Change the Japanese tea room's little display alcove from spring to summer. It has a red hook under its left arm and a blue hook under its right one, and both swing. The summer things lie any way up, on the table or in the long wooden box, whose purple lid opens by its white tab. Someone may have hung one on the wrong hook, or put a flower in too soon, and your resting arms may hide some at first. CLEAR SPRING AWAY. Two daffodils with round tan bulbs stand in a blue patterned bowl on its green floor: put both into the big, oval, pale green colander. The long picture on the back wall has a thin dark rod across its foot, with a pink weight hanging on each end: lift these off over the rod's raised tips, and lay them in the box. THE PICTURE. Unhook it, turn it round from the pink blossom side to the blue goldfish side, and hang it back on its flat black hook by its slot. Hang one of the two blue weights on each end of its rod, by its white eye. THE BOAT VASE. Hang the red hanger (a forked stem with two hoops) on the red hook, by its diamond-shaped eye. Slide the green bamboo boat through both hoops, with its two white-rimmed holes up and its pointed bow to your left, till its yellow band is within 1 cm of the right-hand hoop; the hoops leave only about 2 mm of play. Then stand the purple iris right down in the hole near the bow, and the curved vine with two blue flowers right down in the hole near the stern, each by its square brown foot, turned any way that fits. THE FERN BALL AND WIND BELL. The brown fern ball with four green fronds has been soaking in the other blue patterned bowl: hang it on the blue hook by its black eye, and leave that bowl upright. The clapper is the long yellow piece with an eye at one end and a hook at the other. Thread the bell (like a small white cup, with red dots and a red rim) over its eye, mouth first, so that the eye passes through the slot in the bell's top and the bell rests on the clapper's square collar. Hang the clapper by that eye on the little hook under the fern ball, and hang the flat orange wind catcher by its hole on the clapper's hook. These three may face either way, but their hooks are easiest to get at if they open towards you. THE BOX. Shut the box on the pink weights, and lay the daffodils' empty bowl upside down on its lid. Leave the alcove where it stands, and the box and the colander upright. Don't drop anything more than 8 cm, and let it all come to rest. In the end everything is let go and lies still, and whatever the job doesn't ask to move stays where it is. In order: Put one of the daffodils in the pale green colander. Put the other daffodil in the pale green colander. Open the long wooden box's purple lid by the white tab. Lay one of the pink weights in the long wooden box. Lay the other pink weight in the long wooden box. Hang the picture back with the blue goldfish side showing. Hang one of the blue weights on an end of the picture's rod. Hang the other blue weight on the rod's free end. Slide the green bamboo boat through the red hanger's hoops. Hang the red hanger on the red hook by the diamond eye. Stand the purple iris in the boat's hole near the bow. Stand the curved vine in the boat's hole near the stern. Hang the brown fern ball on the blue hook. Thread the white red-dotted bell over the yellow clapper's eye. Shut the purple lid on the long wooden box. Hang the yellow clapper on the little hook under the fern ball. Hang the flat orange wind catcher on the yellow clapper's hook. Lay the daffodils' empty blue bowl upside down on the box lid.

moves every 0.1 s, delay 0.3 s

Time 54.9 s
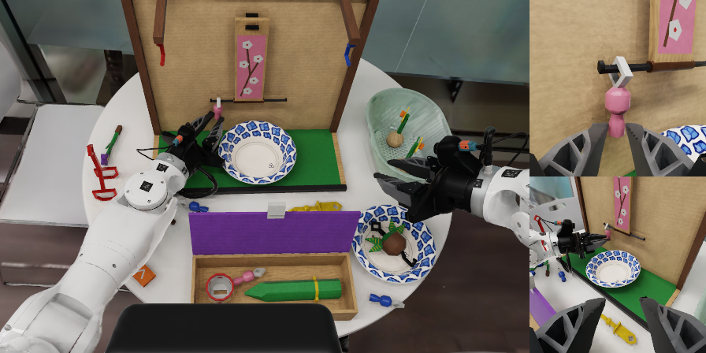C557 R554649352439547564573500568028e611569253 L482688412544499590590501456014e432657282

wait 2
L500496500
L500492500
L500494500
L499498500
L495500500
L491500500
L489500500
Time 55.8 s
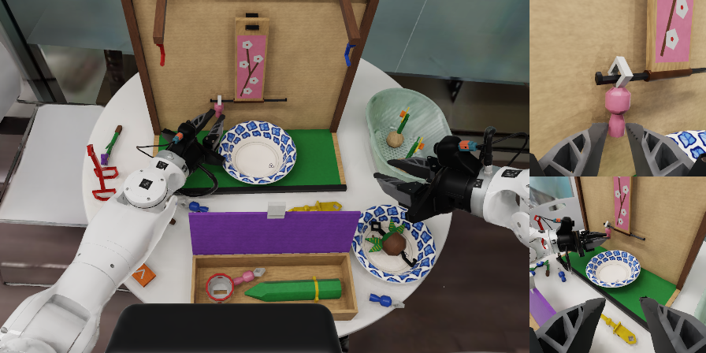C557 R554649352439547564573500568028e611569253 L482686412545499589589501455014e431658282

L489500500
L493499500
L494499500
L493500500
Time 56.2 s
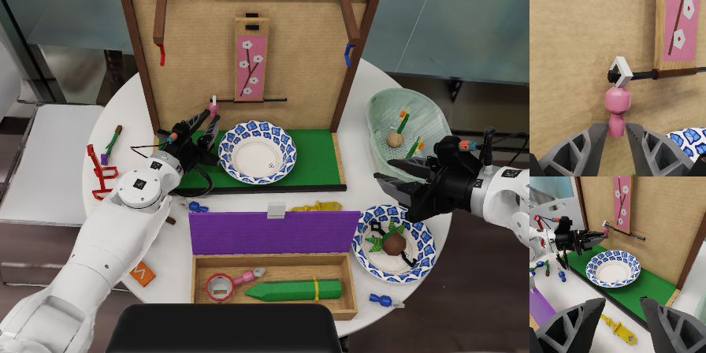C557 R554649352439547564573500568028e611569253 L479686411545499589589501455014e429657282

L491500500
L491500500
L492500500
L493500500
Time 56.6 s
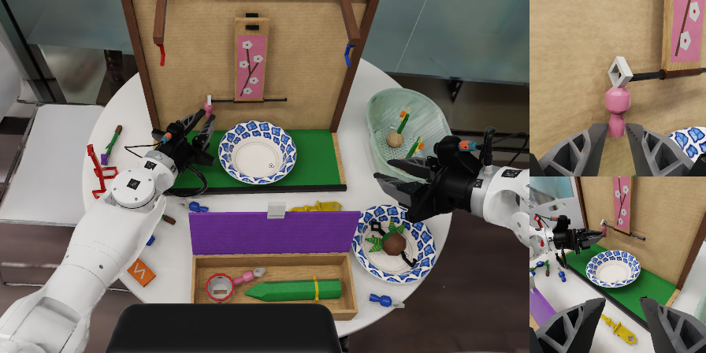C557 R554649352439547564573500568028e611569253 L476686411545499589589501455014e428657281

L496500500
hold
hold
hold
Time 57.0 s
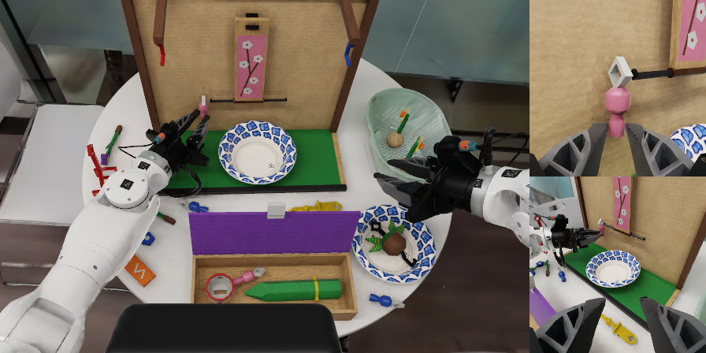C557 R554649352439547564573500568028e611569253 L474686411545500589589501455014e426657280

L492493489499505505490
L485488477498510511490
L488489485500506508490
L495488482499507508490
L494487473497511511490
